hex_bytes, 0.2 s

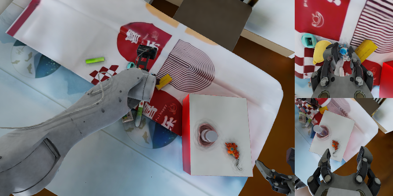R 342 532 -43, -22 68 70, 96 0 30, 87. L 14 738 255, 18 89 41, 97 -8 -23, 28. Camera 754, 0 97 22, 100 0 0

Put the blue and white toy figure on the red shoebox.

80080080080080080047C8128007D57F97FC804D15
